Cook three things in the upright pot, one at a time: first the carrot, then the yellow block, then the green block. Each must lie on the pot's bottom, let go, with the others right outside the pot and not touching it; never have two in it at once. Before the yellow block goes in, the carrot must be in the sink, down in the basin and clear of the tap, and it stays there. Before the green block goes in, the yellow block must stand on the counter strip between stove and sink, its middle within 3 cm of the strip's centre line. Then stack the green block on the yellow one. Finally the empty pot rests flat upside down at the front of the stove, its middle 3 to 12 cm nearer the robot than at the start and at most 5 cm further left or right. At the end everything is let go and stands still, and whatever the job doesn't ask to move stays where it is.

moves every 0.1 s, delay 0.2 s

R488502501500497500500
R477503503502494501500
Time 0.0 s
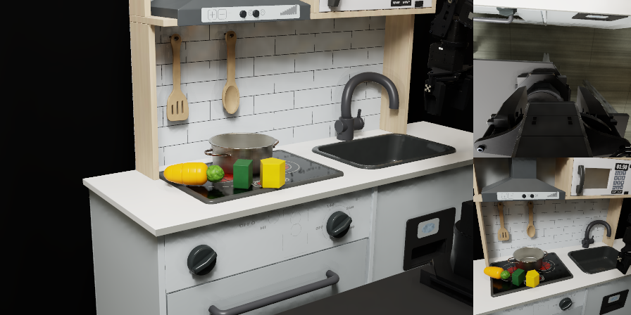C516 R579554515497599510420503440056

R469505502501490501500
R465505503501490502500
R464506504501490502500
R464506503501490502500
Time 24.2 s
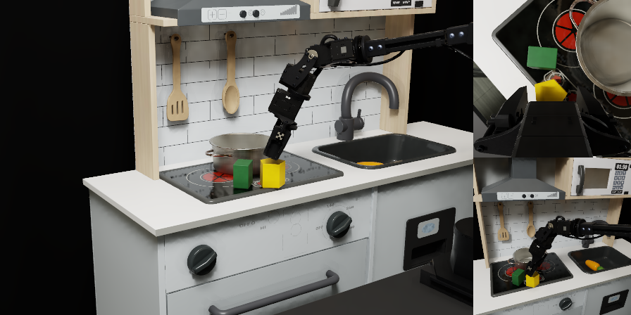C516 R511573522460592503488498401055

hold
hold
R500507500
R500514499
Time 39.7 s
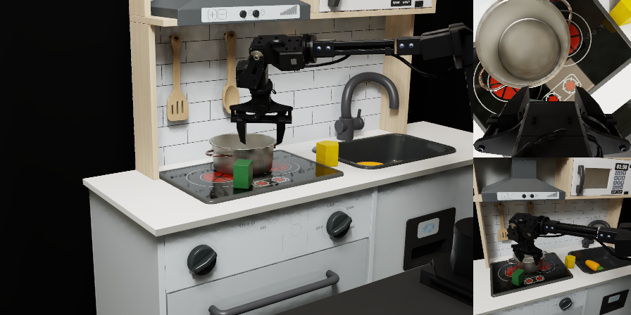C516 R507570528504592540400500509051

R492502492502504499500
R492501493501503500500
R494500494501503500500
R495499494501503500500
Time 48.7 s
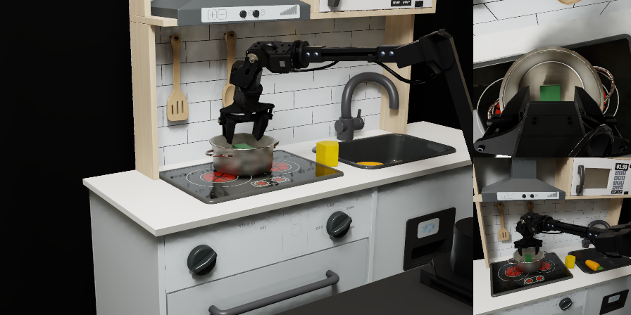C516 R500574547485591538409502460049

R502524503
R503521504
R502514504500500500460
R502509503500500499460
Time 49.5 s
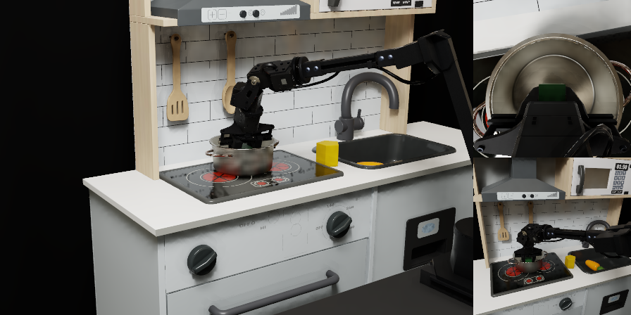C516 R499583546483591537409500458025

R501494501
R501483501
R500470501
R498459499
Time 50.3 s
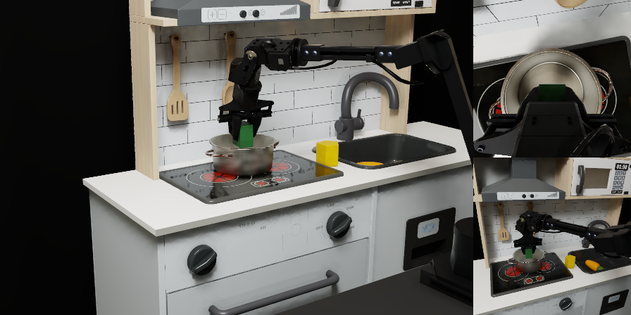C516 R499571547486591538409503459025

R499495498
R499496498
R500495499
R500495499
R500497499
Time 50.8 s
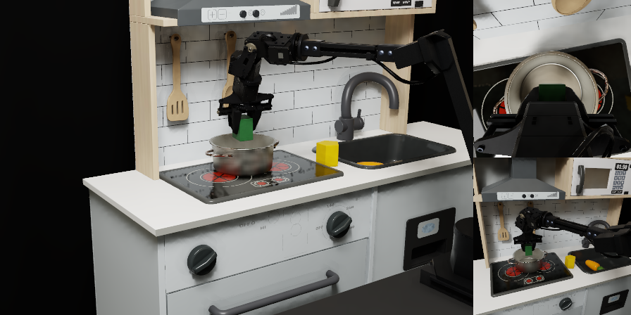C516 R499569547485591538409502460025

R499497499
hold
hold
hold
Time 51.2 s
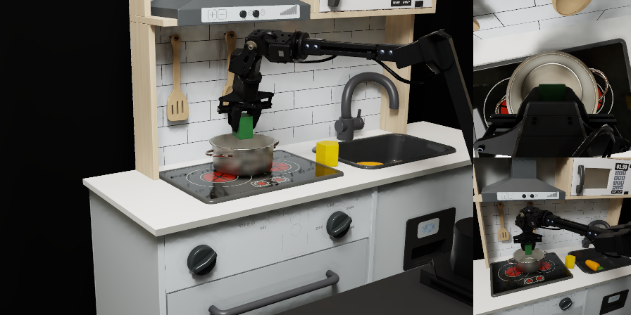C516 R499568547485591538409502459025

hold
R511500503
R521498507
R528497510
R531498513
R533498513
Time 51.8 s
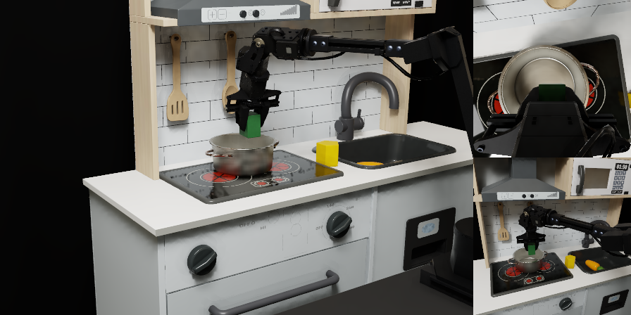C516 R505567547486592536409502458025

R533498512
R533499512
R533499512
R532500512
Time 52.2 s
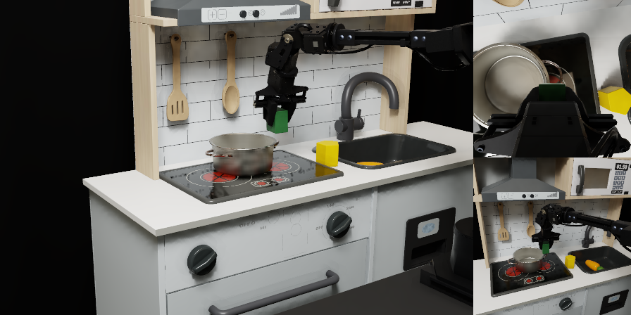C516 R516567551485592536409502458025

R533501512
R532504511
R529505510
R521504508
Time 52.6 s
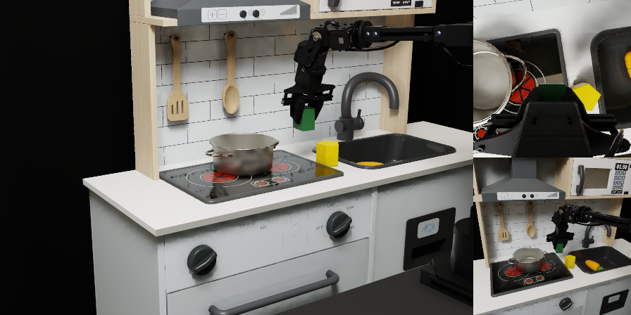C516 R528567555485592536409502458025

R515507506
R512509505
R511510504
R509508504
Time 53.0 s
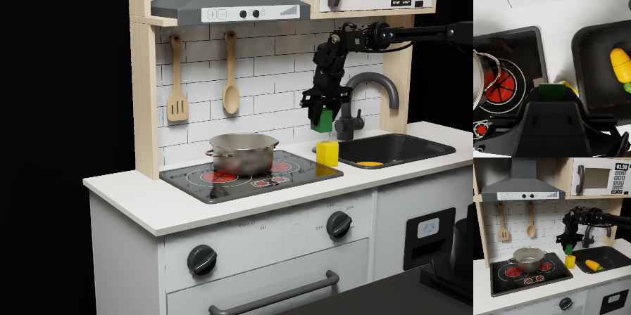C516 R536569558485592536409501458025

R506508502
R504508502
R503509501
R503509501
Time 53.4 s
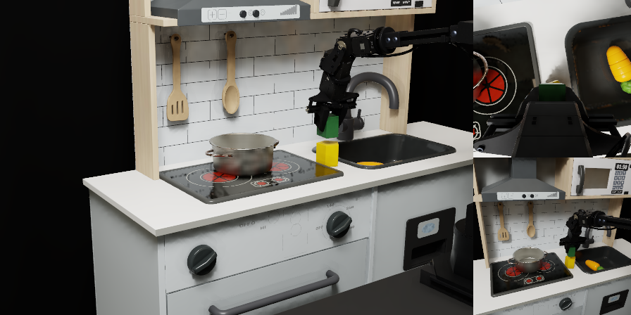C516 R538572559485592536409501458025

R502509501
R502506502500500500526
R502503502501500500525
R501503501500500500521
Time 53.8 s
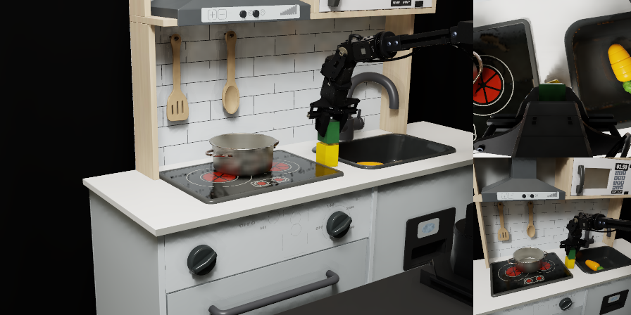C516 R539573559484592536409501458027

R502504500
R501503501
R501503501
R501503500
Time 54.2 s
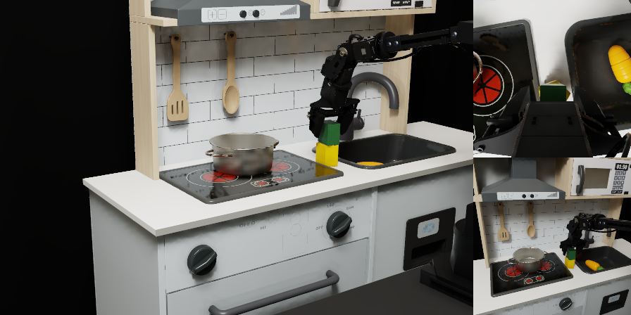C516 R539574559484592537409501458049

R501503500
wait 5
R500488498
R500478496500498499500
R502477489497503501480
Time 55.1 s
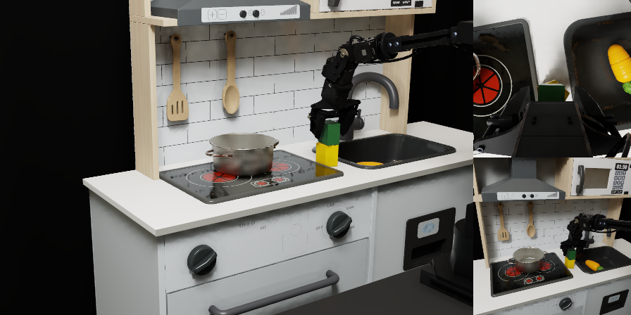C516 R539574559484592536409501458049

R504478482495510504480
R496486479495512505489
R487492478495511505500
R481495479493511505500
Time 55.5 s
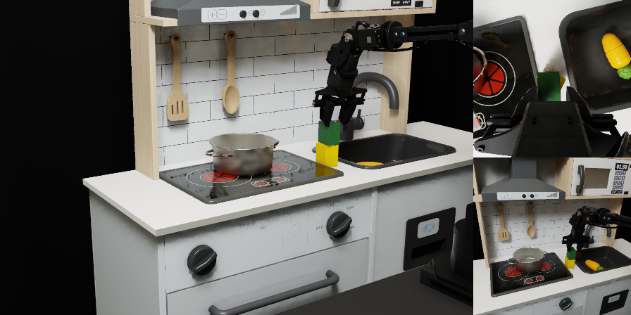C516 R541568555485593533406497467031

R481495482492513505500
R478496483492514505500
R475498482492513505500
R473501482492513504500
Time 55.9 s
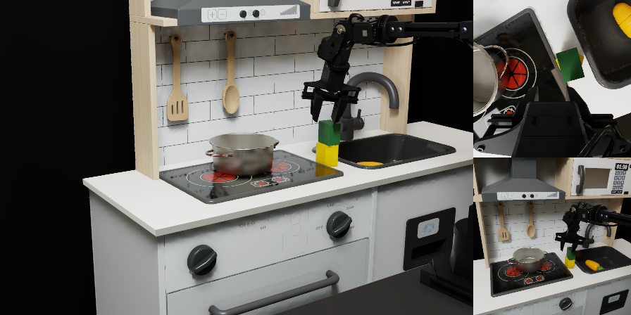C516 R534565547483595527402485491030

R473501483492513504500
R474502486492513505500
R476504488492513504500
R478506492492511503500
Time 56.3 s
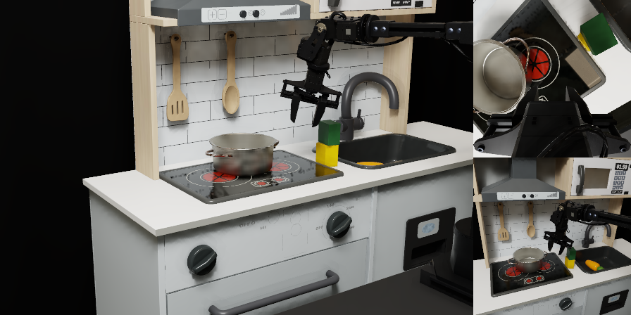C516 R524565541481596520404478514030

R480507494494509503500
R484506497495507502500
R486504497496505501500
R489503499498505501500
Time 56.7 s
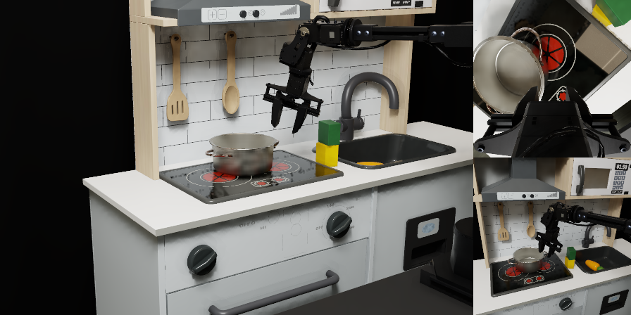C516 R517568539479597514408476531030

R491504499498504501500
R492503499498503502500
R492503500498503501500
R492502500498504501500
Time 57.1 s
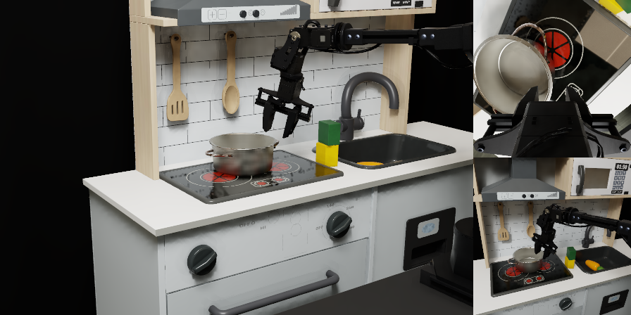C516 R515569539479597512410476537030

R492502501498504501500
R495501500
R497499499
R497499498
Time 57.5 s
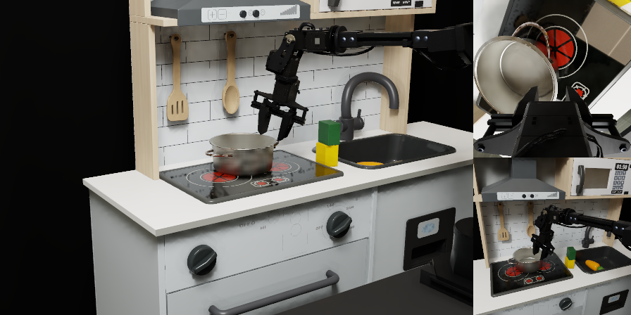C516 R513571539479597511412476542030

R497499498
R498499498
R498499499
R499499499
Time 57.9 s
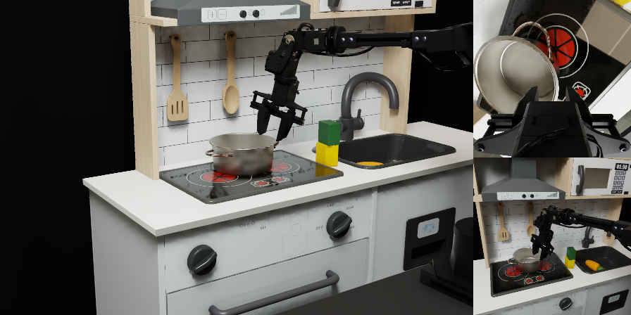C516 R512571539479597511412476542030

hold
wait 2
R500509500
R501519500
R502524500
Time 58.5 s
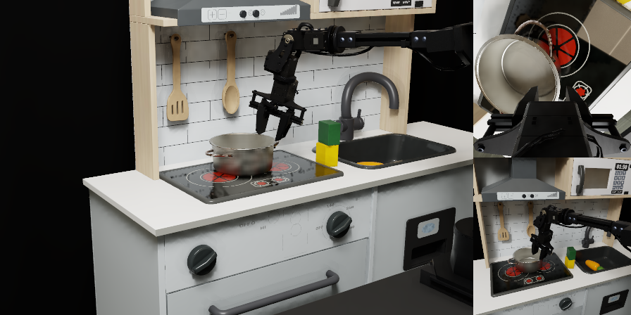C516 R512571539478597511413475542030

R503523500
R502514501
R502507500499500500469
R502503501500500500469
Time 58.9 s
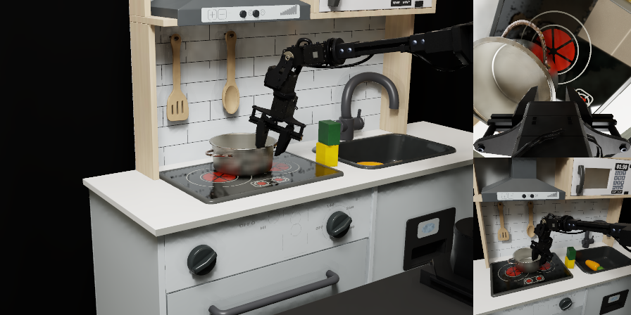C516 R512578539478597511413475542030

R502502502500500500484
R502501501500500499493
R502502500500500499493
R502502501500499499493
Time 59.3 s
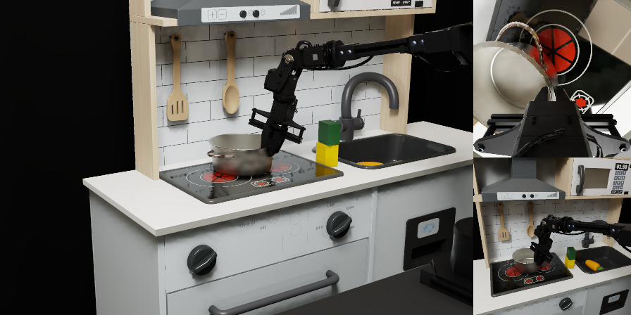C516 R512579539477597511413475542008

R505495497
R507488493
R506485492
R506484492
R502487495
R500491498
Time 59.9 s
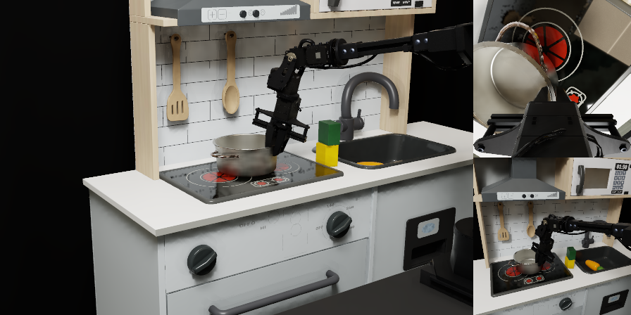C516 R514577537479597509412477542008

R499495499
R499495499
R500495499
R499495499
R499496500
R500497500
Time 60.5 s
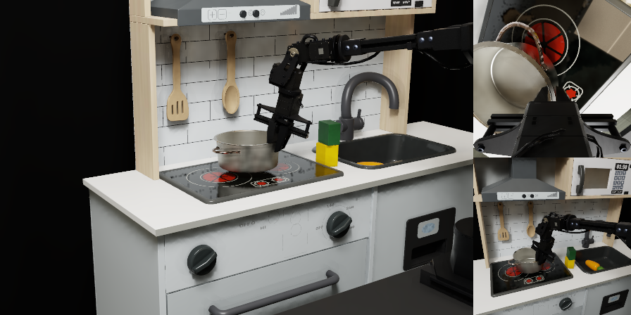C516 R514576536479597509412477542008

R500498500
hold
hold
hold
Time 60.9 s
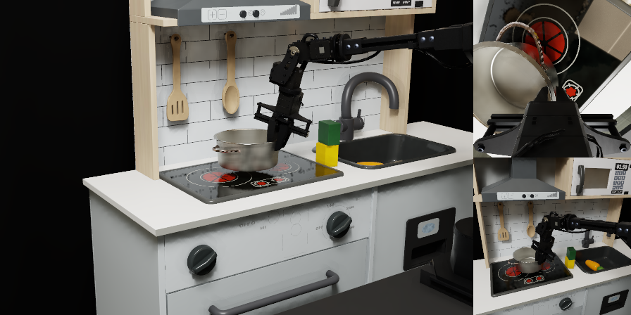C516 R514575536478597509412477542008

R500498501503498498493
R500497501506496495493
R500495501511494491493
R500495501513492489493
R498493499513491488493
R498493499513491488493
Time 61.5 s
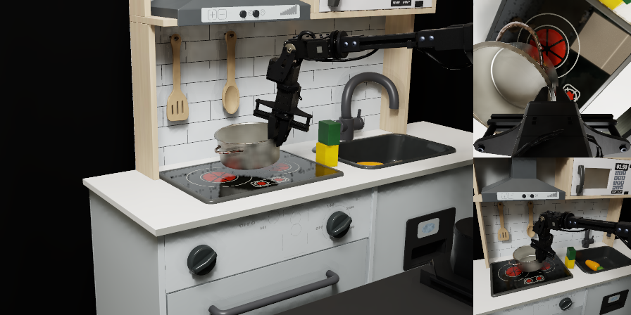C516 R515572537487597522407481532008

R498494499513491488493
R499493499514491488493
R499493499514491487493
R499494498514491487493
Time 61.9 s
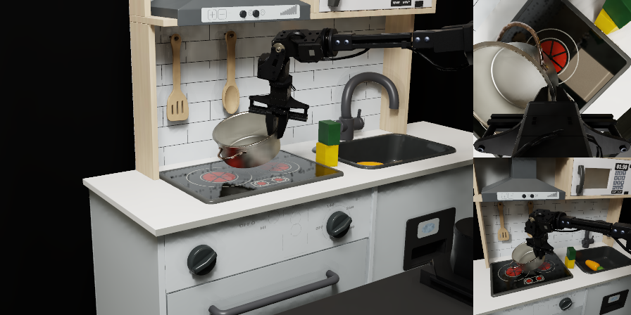C516 R515569537498593538403490520008

R498495499514491487493
R498495499514491487493
R498495498514490487493
R499496499514491487493
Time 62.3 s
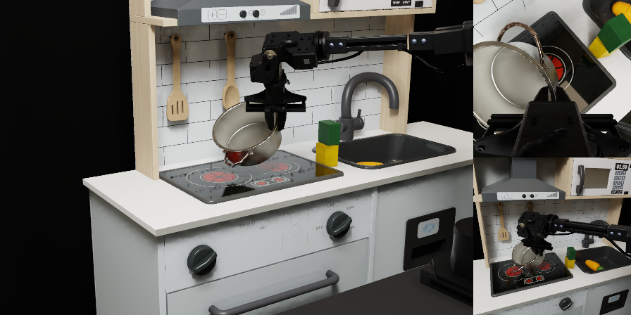C516 R514565537507582556400504507008

R500498498514491486493
R500499498513491486493
R499499498513492486493
R499498498514492486493
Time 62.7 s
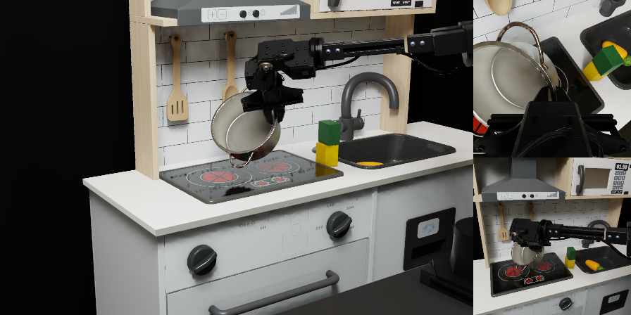C516 R513561537510565575402521495008

R499500498514491485493
R500500498514491485493
R499500497515492486493
R500501497514492486493
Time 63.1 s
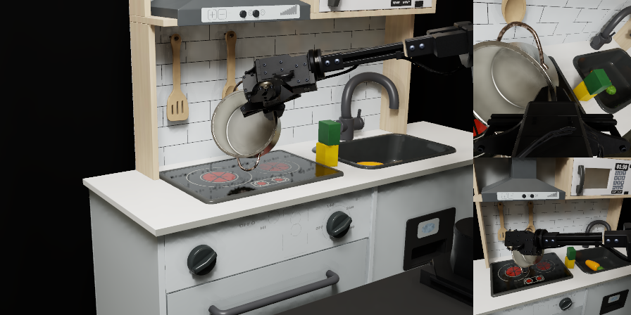C516 R513559536510549586407536490008

R499502498514492486493
R499502498515492486493
R499502497515492486493
R500502497514492485493
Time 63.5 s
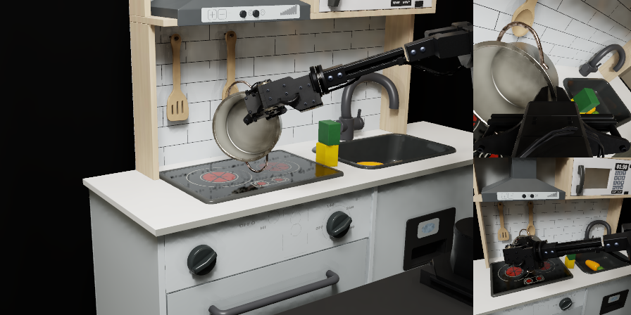C516 R512558535506528596416553489008

R500503497514492485493
R499503497515492486493
R499503497515492486493
R499505497515492486493
